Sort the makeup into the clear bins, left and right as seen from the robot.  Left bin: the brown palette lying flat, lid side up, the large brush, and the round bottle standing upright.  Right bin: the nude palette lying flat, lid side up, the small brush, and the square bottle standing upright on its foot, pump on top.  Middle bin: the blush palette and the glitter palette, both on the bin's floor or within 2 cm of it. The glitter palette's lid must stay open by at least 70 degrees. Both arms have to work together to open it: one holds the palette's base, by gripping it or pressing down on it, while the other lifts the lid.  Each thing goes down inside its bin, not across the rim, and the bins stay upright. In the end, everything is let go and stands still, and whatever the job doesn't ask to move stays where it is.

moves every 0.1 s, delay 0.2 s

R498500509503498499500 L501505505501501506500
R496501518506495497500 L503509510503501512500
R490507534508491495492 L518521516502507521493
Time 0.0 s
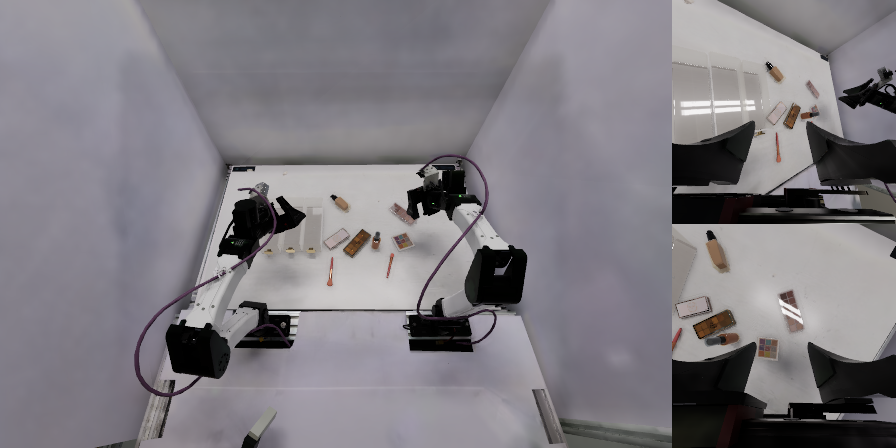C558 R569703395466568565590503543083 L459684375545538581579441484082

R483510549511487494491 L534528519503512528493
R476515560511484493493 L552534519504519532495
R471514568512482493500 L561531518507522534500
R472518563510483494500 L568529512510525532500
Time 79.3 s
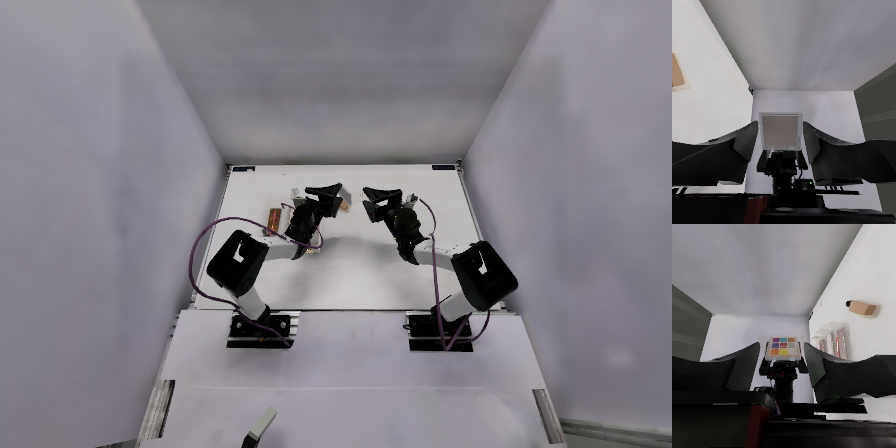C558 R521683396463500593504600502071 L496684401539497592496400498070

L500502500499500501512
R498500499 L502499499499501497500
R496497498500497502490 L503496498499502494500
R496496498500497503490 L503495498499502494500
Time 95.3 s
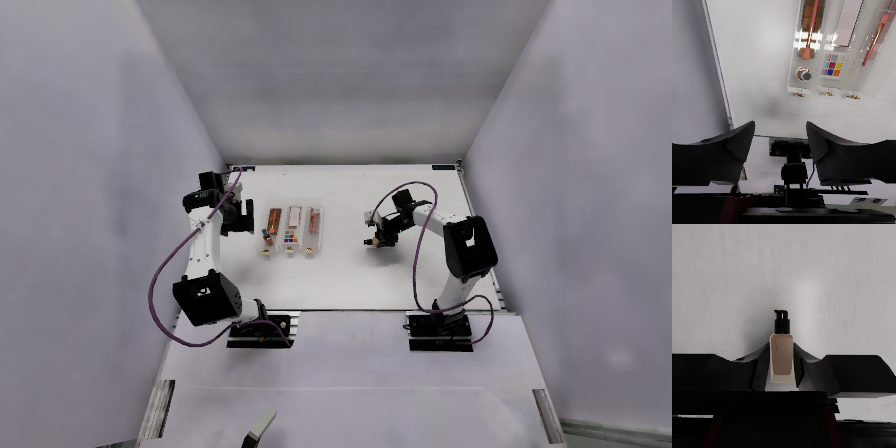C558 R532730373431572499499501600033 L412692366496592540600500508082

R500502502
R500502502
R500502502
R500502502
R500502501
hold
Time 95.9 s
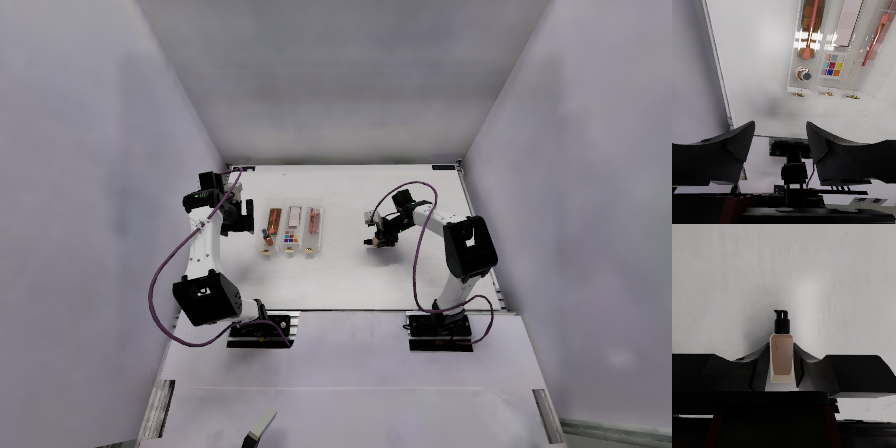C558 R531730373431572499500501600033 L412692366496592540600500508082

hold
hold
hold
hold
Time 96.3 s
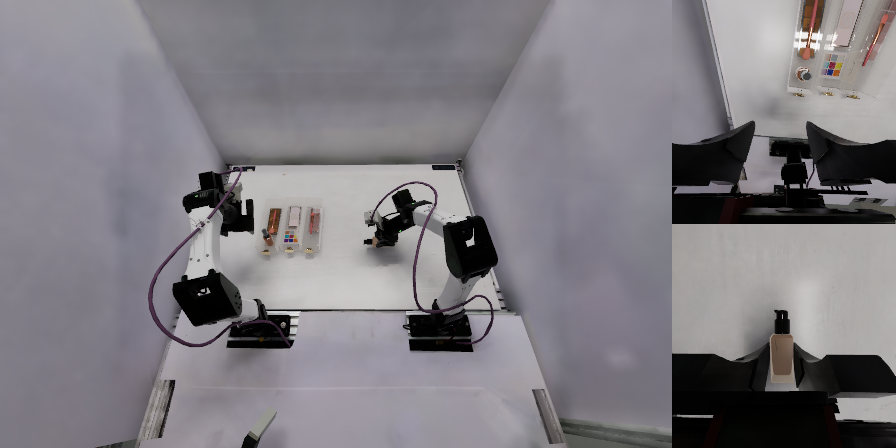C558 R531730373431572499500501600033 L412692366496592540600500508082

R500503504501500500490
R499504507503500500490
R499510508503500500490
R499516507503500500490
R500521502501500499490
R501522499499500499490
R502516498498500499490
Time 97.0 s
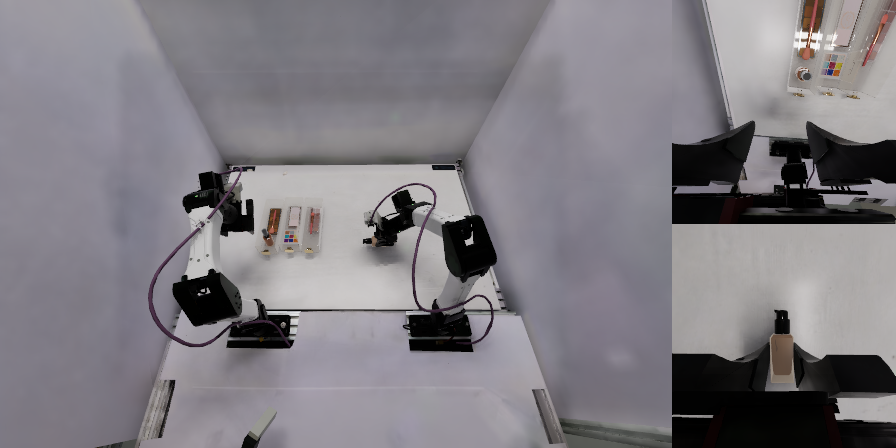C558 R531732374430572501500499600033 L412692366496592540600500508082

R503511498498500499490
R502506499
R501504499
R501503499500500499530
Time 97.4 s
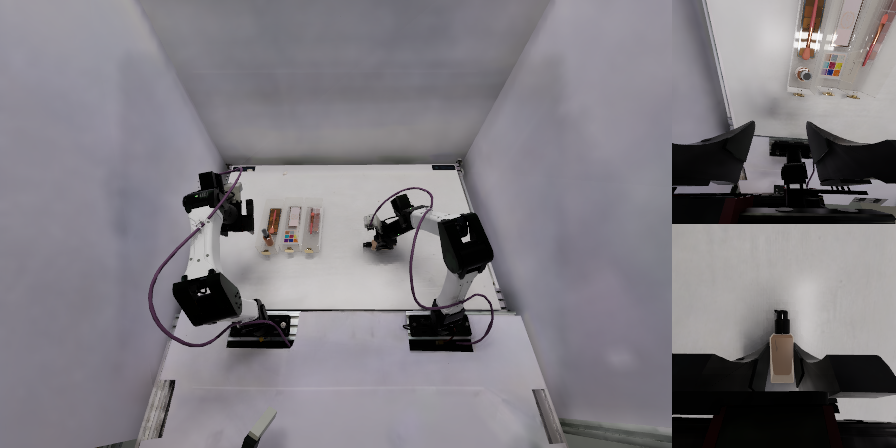C558 R531737373431572499500501600033 L412692366496592540600500508082

R501503499500500499530
R501503499500500499529
R501503499
R501503499
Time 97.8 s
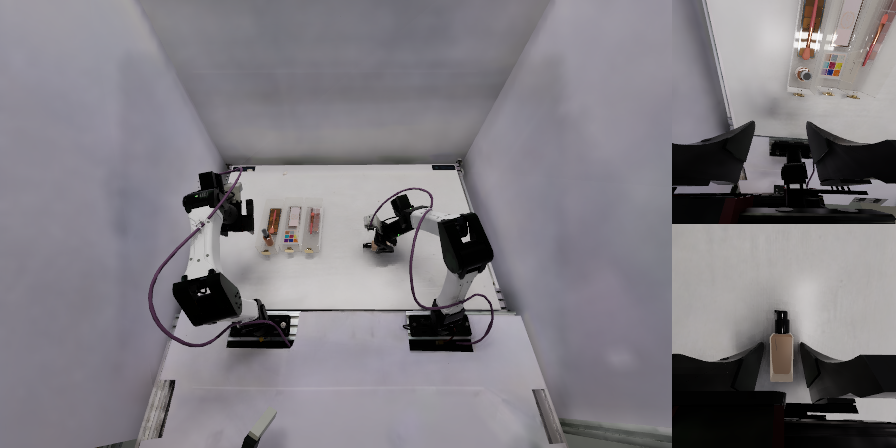C558 R531737373431572500500500600060 L412692366496592540600500508082

R501503499
R502502499
R502502500
R501502500
R504497496497500496500
R507492492494501494500
R522477479486504478500
R534460470480507464500
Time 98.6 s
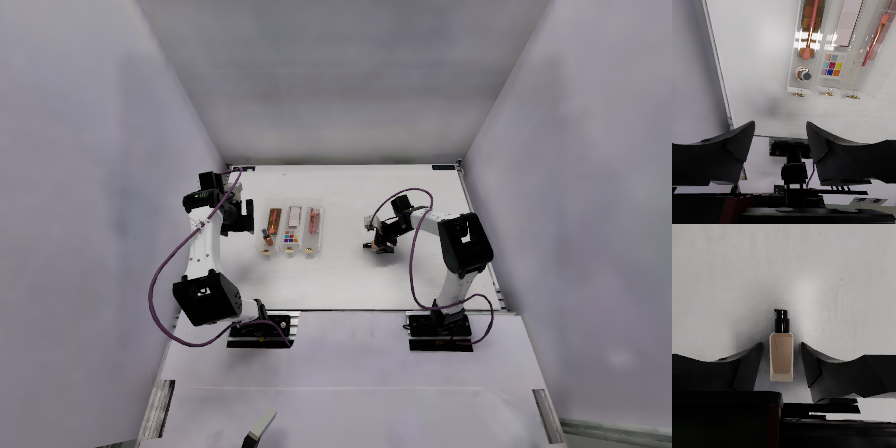C558 R532738373432573499500501600061 L412692366496592540600500508082

R533445481486507455500
R529438488493505451500
R521446499502504452500
R515457508507503454500
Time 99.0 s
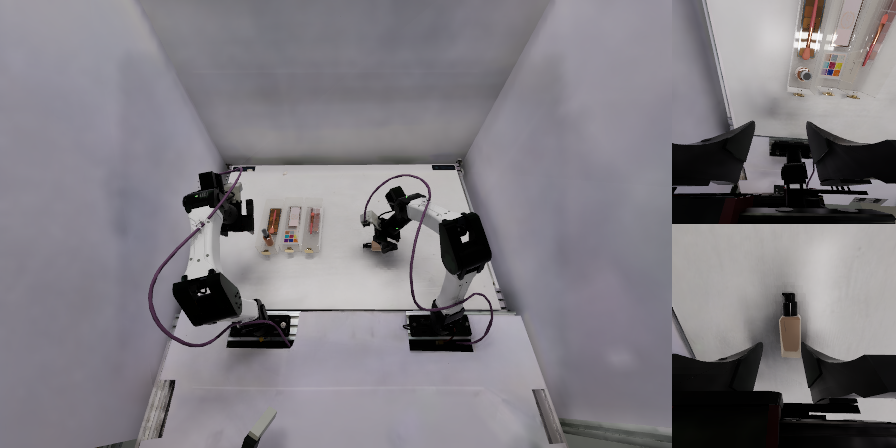C558 R537729370454589492507512599061 L412692366496592540600500508082

R510482512510503456500
R506498514512502458500
R499511510513500464500
R492516509514497471500
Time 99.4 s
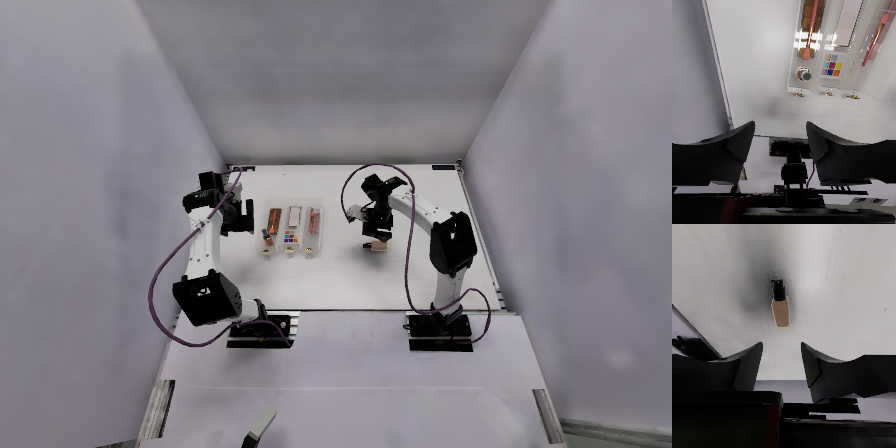C558 R536717374487599500509501600061 L412692366496592540600500508082

R490515502508496482500
R489512498503495491500
R494505499501497496500
R497499501
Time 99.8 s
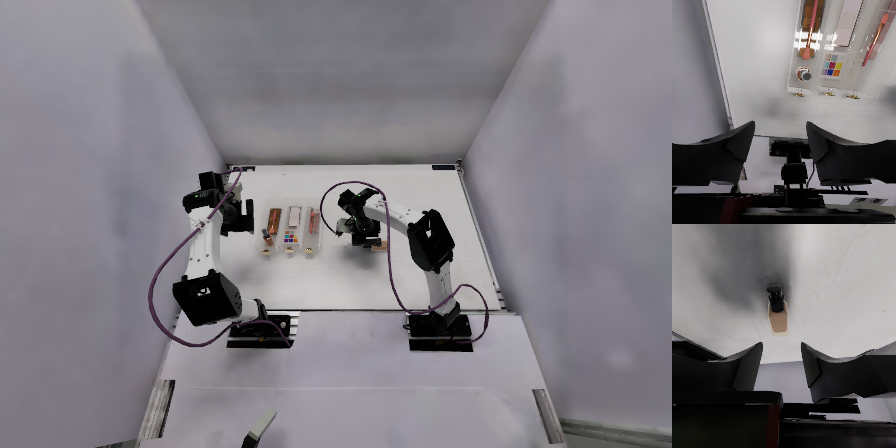C558 R533725374517598507502492600061 L412692366496592540600500508082

R499497501
R499497501
R499497501
R499497501
R499497501
R500497502
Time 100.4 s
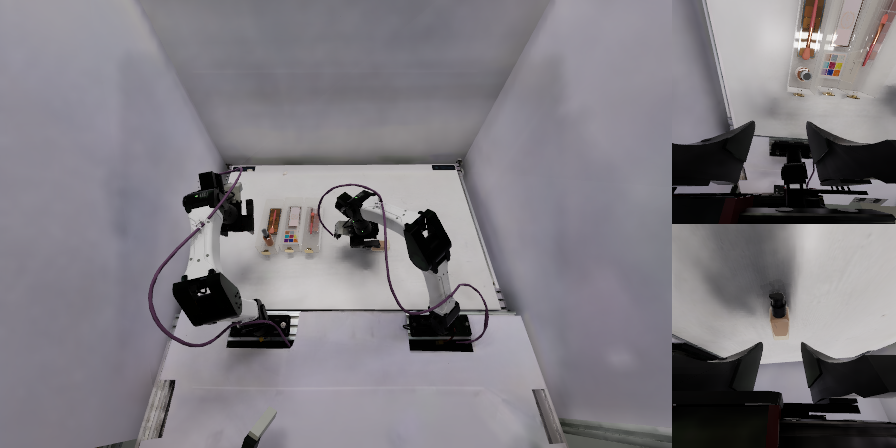C558 R532727374518598507501492600061 L412692366496592540600500508082

R500497502
R499497503
R499497502
R500498501
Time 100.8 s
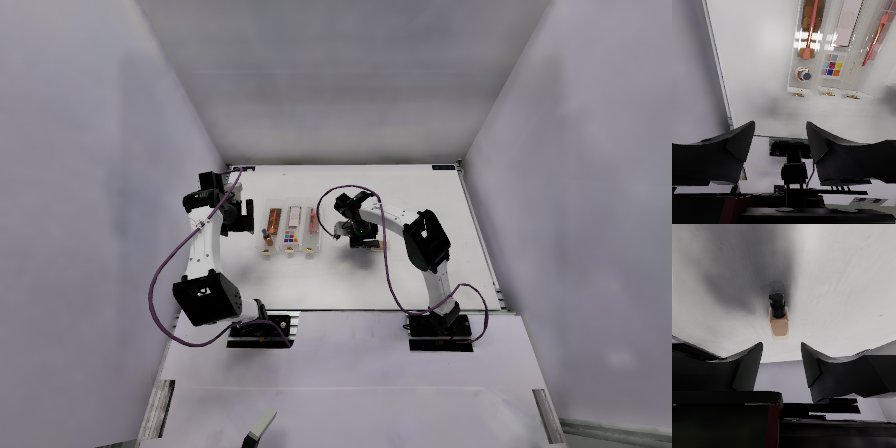C558 R531726374520598509500491600061 L412692366496592540600500508082

hold
R501500498
R501500498
R501500498
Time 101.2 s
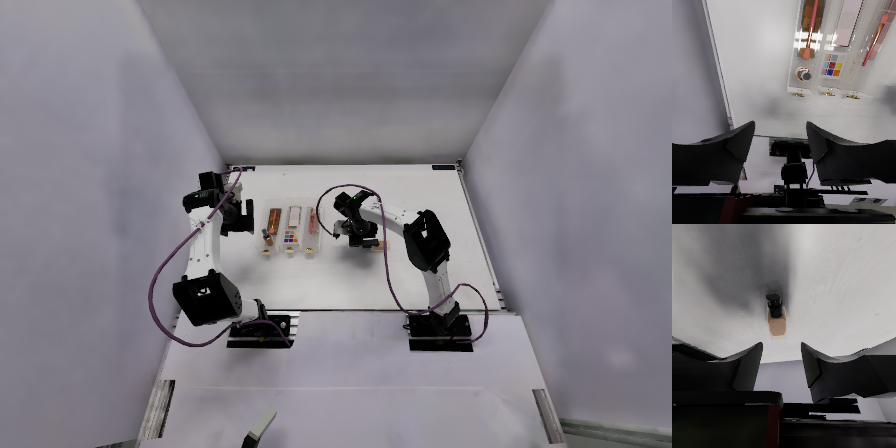C558 R531726375519598510500490600061 L412692366496592540600500508082

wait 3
R500506499499500499500
R501511499498501498500
R501523498495501496500
R501533497493501494500
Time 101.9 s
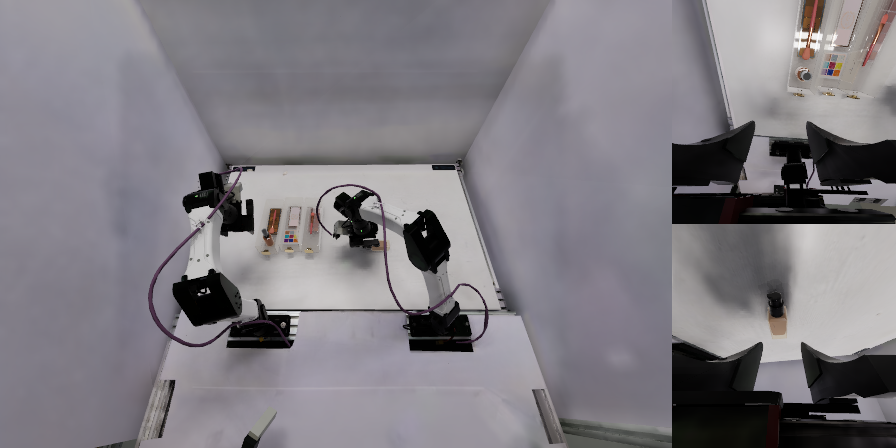C558 R531726374520598509500491600061 L412692366496592540600500508082

R500534498493500494500
R499530499494500495500
R497519501497500497500
R496510503499500499500
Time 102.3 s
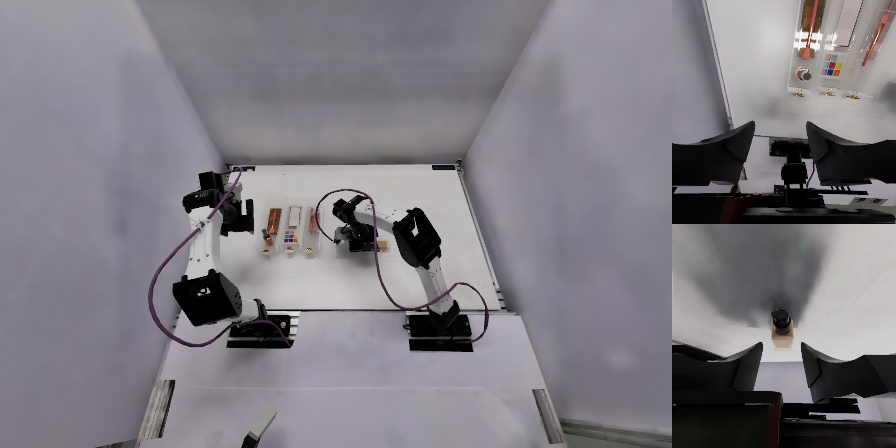C558 R533736373527596501500499600061 L412692366496592540600500508082

R496504502
R497501502
R498500501500499501460
R498500501500499501460
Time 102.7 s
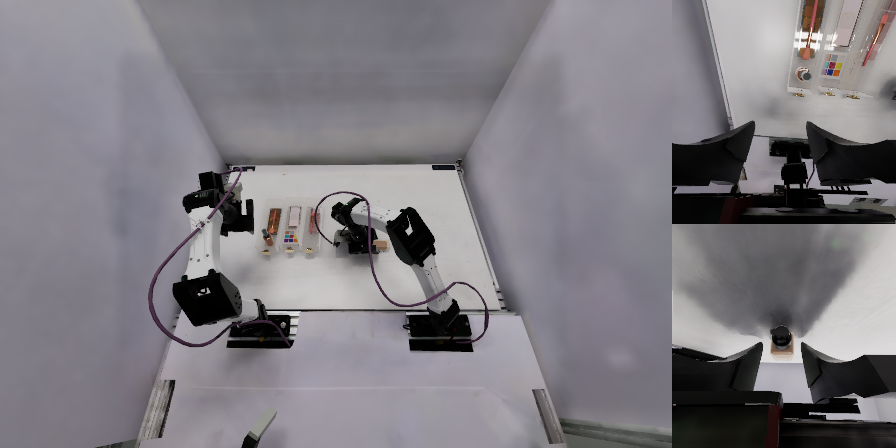C558 R532740373529596498500502600061 L412692366496592540600500508082

R498500501500499501460
R498500500500499501468
R498500500500499501468
R498500500500499501468
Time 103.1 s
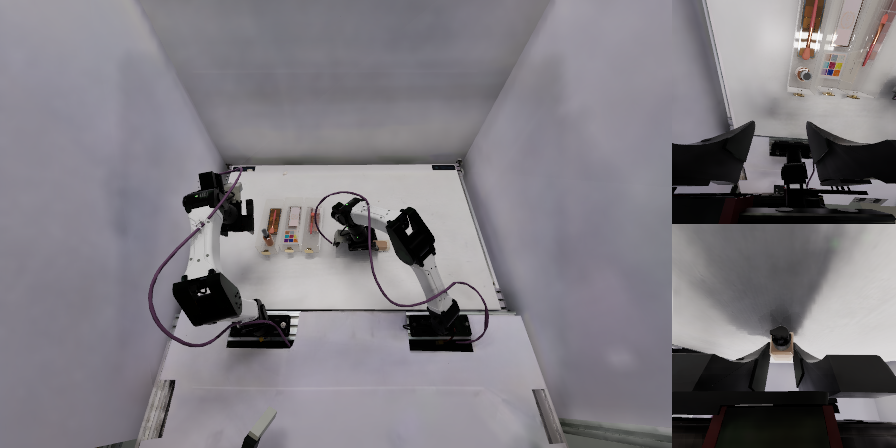C558 R532740373529596499500501600033 L412692366496592540600500508082

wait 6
R499493501502500502490
R499486501503499503490
R497468500506499508490
R496450498509498512490
R484432497511503522490
R474422496512507529490
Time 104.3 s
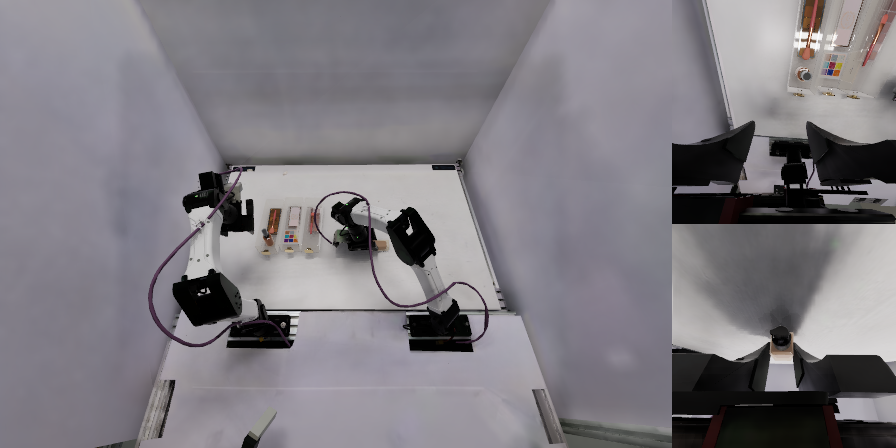C558 R531738373526596500499500600033 L412692366496592540600500508082

R450422501510511542490
R430426507508514552490
R412424517508512561490
R401420525509510568490
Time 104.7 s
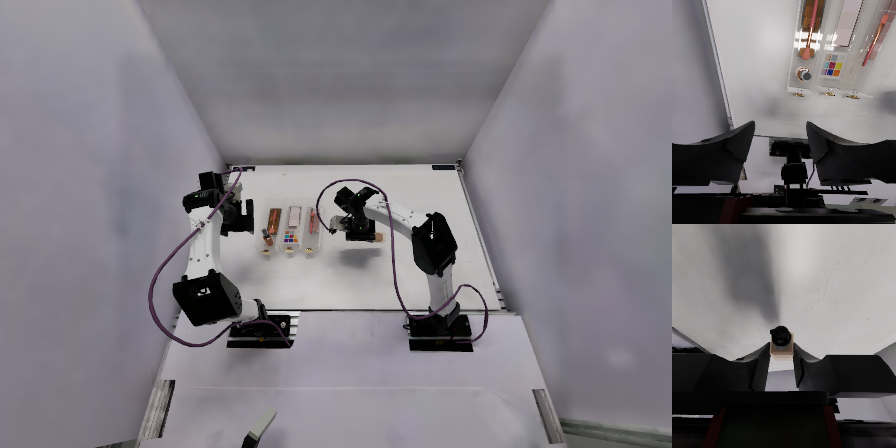C558 R523718373499599510504490599033 L412692366496592540600500508082

R402418526509504569490
R405414526510499570490
R417423521509493565490
R427433514509489560490
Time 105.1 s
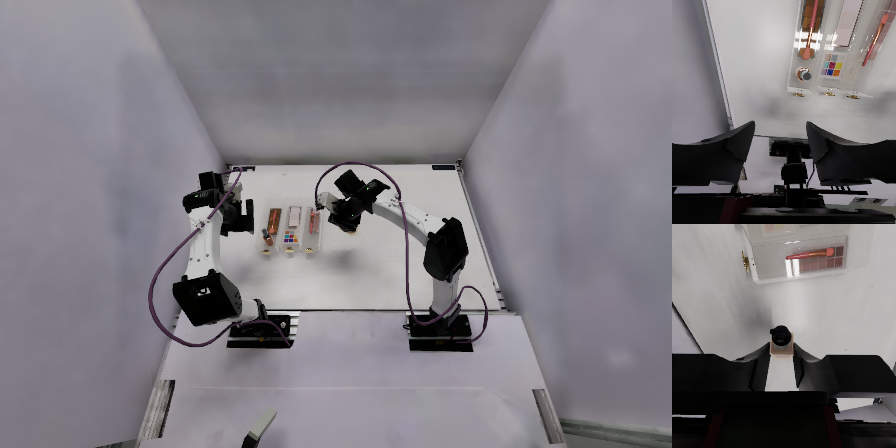C558 R501705376455588517517490598033 L412692366496592540600500508082

R436448509508486553490
R443457506509484548490
R452474506507485539490
R459494507505486531490
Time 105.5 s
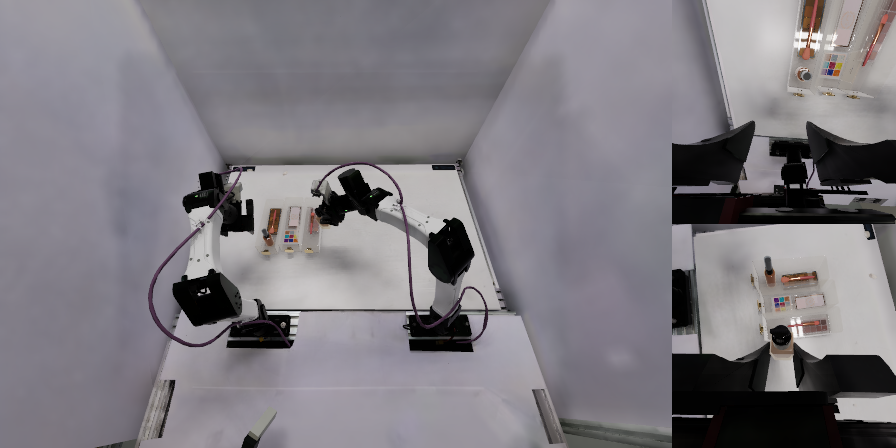C558 R478695380415551515515496599033 L412692366496592540600500508082

R474520506499491516490
R489536504495496505490
R497521504497499502490
R500502504500500503490
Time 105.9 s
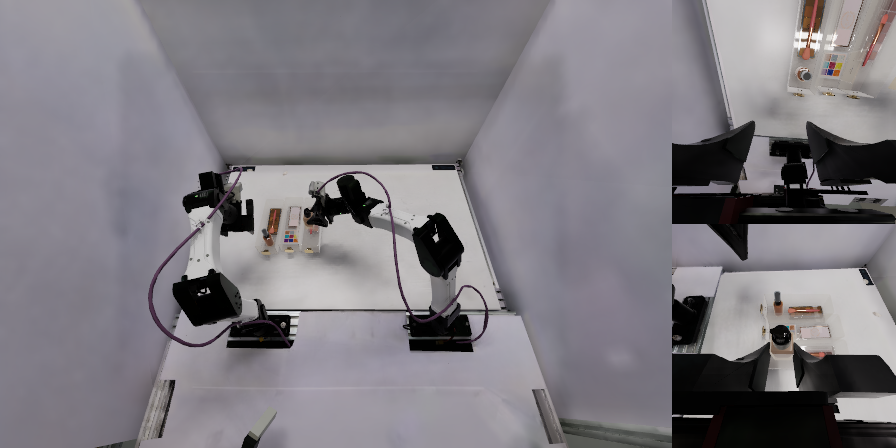C558 R468699381405531506506499600033 L412692366496592540600500508082

R499490505502500505490
R499487505503500506490
R499487505503500506490
R499487505503500506490
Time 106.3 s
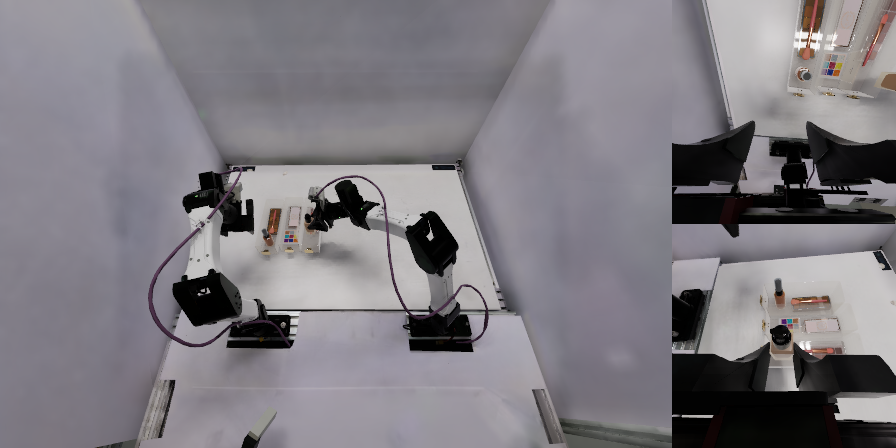C558 R468705381406534505506503600033 L412692366496592540600500508082

R499489504502500505490
R499490502502499504490
R500492501501499503490
R500495501
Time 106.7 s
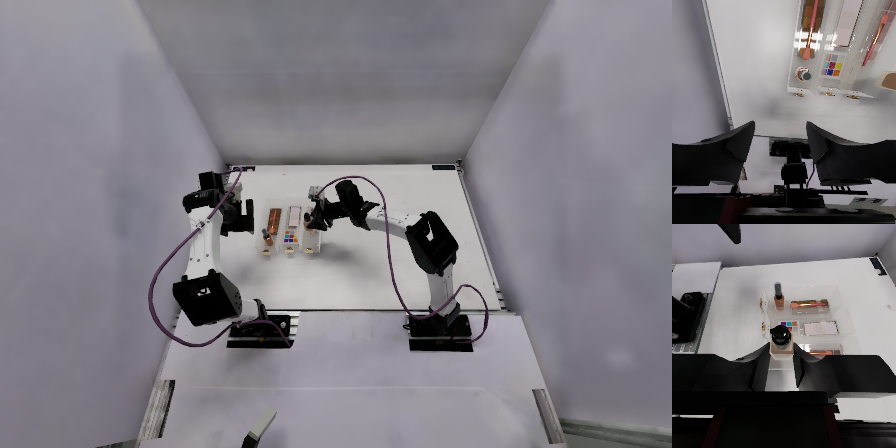C558 R467704381405531505506502600033 L412692366496592540600500508082

R501497501
hold
hold
hold
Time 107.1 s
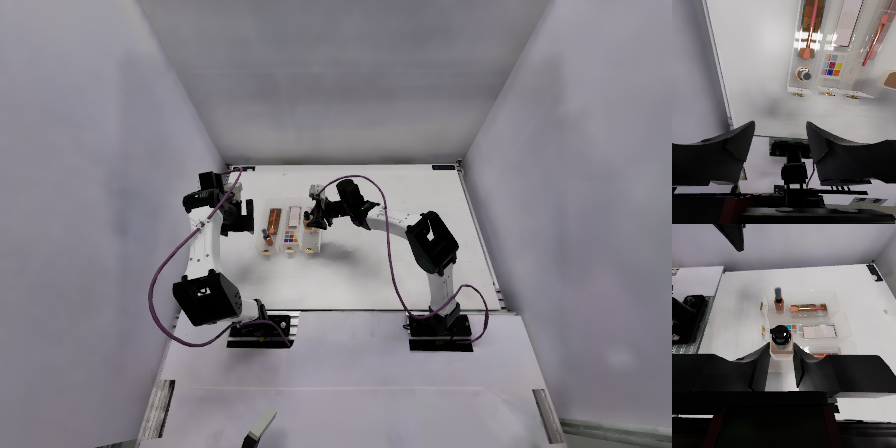C558 R467702382404529504505501600033 L412692366496592540600500508082

R500499501502500501490
R499498502503499502490
R498502503505499503490
R497506505507499505490
R497522506506500504490
R497536506505500503490
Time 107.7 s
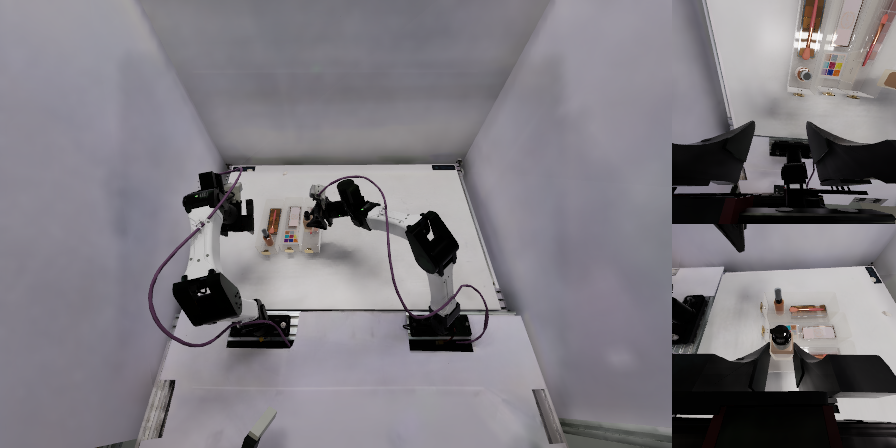C558 R467702382404527504504500600033 L412692366496592540600500508082

R497547505502500500490
R499555503499500498490
R501549501498500497490
R501540500498500497490
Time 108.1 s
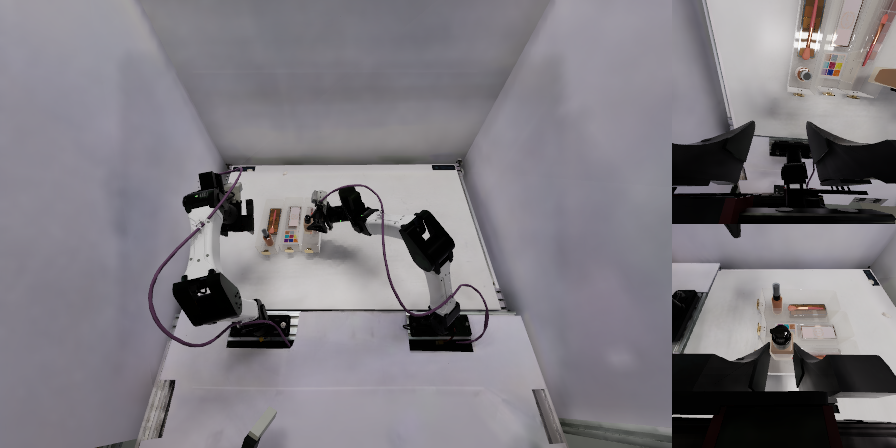C558 R467710382403525505504497600033 L412692366496592540600500508082

R501528500499500498490
R501522500499500498490
R501517500
R501515500
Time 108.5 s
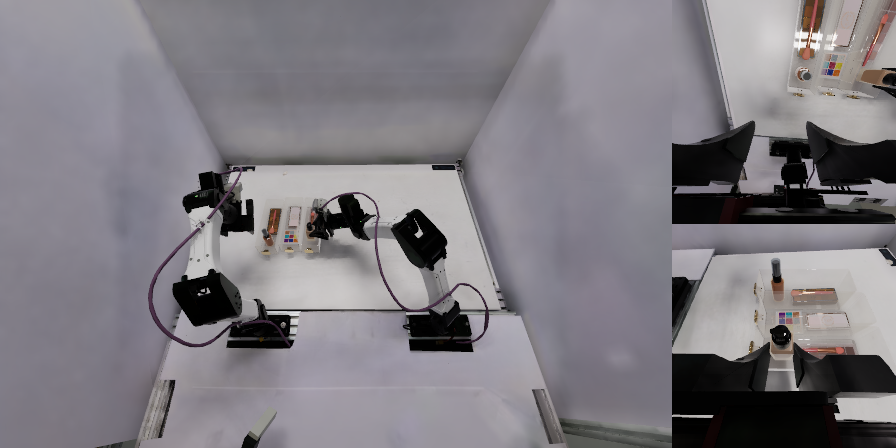C558 R467720381404527504504500600033 L412692366496592540600500508082

R500515501
R500514500
R500514500499500498516
R500514500499500498516
R500513500499500498515
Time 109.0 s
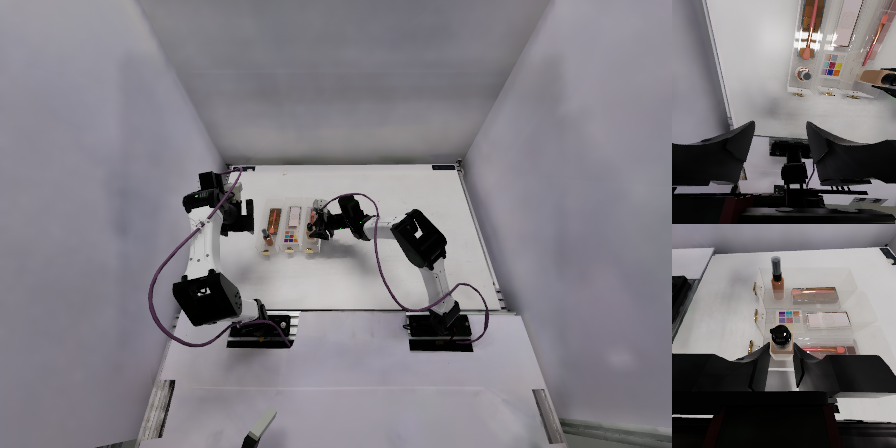C558 R467721381404527504504500600033 L412692366496592540600500508082

R501511500
R501509499
R501505500
R501503500
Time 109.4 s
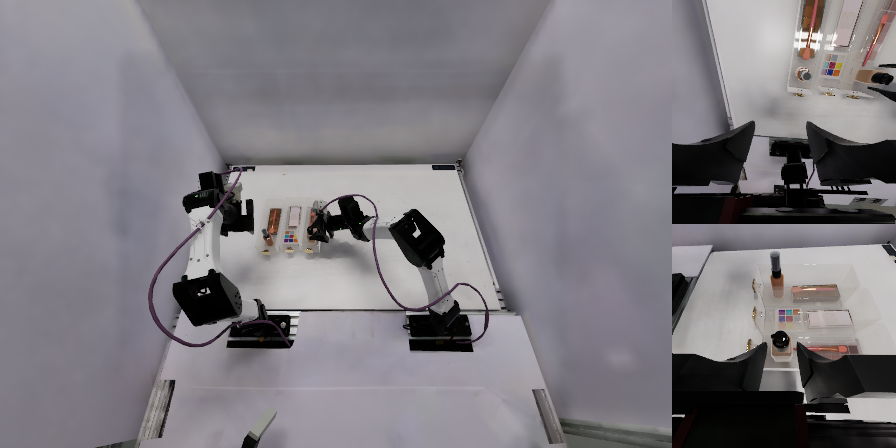C558 R467723381404528504504501600047 L412692366496592540600500508082

R501502500
R501502499
R505498498498500498500
R509492496497499498500
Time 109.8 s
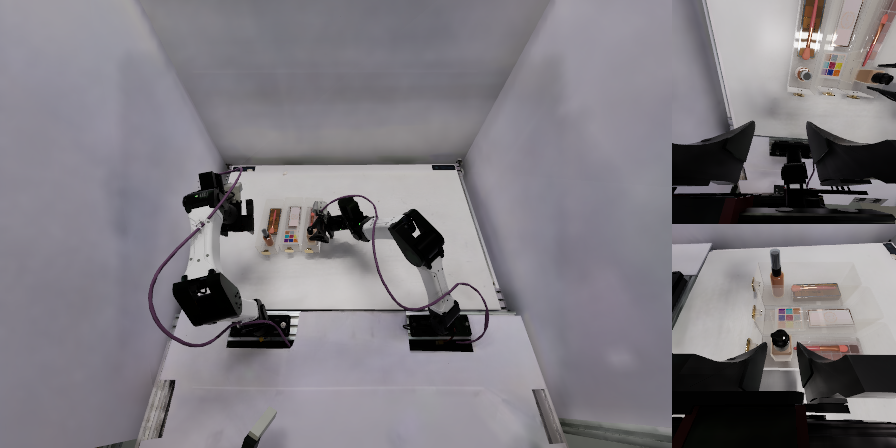C558 R467724381404528504504500600047 L412692366496592540600500508082

R523482490495498496500
R537471484491497494500
R545454487493498495535
R544440492496500498535
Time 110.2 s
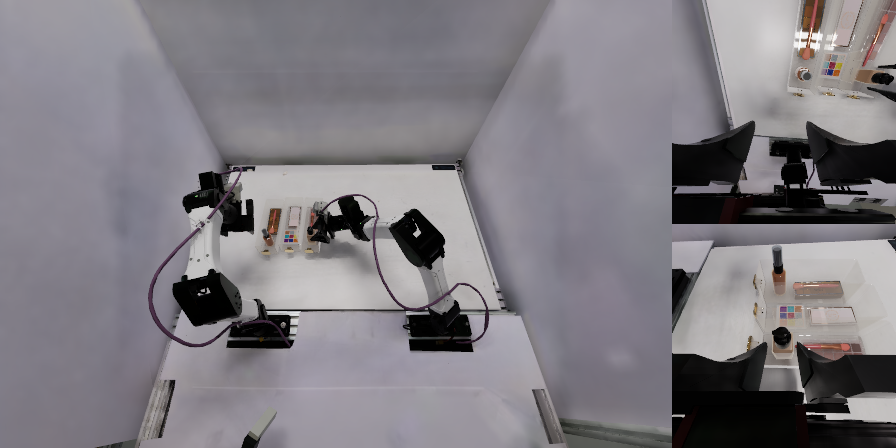C558 R470724381405530502503502600047 L412692366496592540600500508082

R526437498503500503525
R511444500506501505500
R502464499505500504500
R499477498503499503500
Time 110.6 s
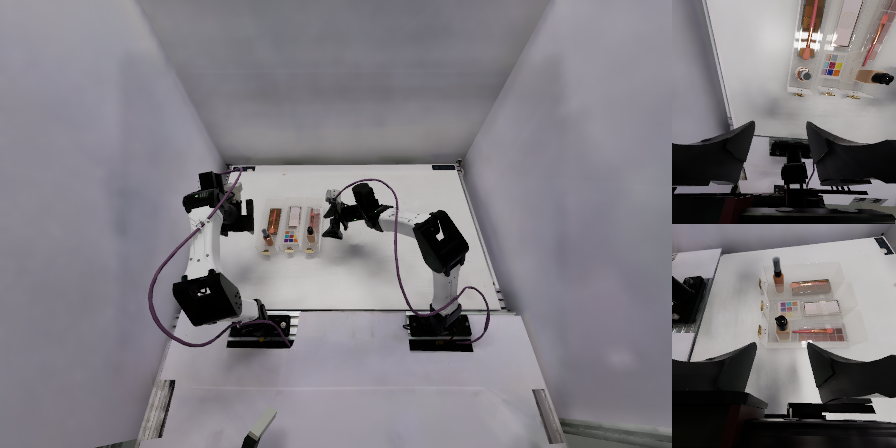C558 R481711381405532503505505600082 L412692366496592540600500508082

R499480498503499502500
R498479498503499503500
R498479499503499503500
R498478499503499503500
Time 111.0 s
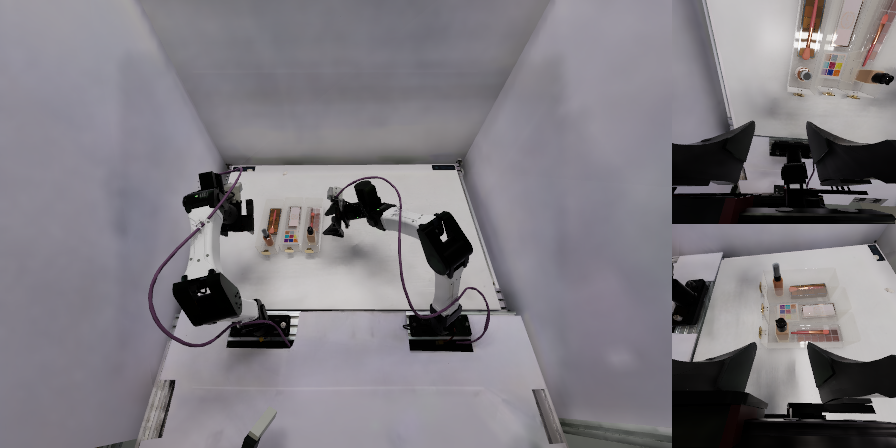C558 R482707382405531504506504600082 L412692366496592540600500508082

R498479499503499503500
R498480499503499503500
R498486499502499502500
R499495499
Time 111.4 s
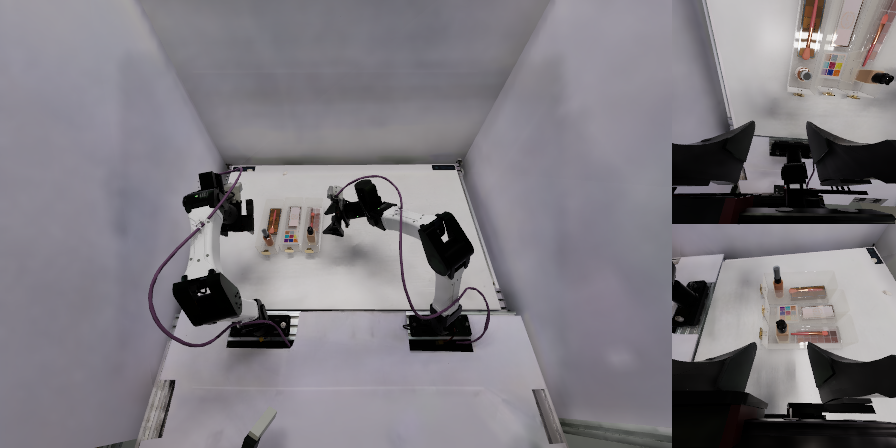C558 R482706382405531504505503600082 L412692366496592540600500508082

R499503499
R500506499
R500506499
R500506500
